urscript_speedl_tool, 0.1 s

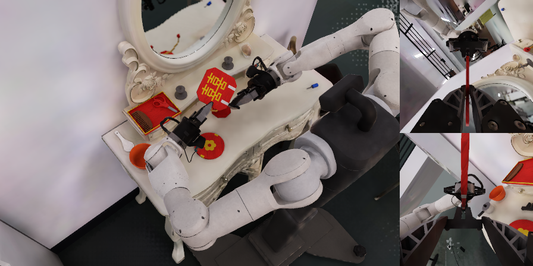R 127 965 709, -80 12 -59, -28 79 55, 59. L 29 941 695, 66 -26 71, -27 80 54, 5. Camera 1357, 0 85 52, 100 0 0

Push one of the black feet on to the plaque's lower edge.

speedl(in_tool([0.019, -0.002, 0.007, 0.00, 0.00, 0.00]), a=5) # right
rq_move(198) # right
speedl(in_tool([0.000, 0.000, 0.000, 0.00, 0.00, 0.00]), a=5) # left
rq_move(255) # left
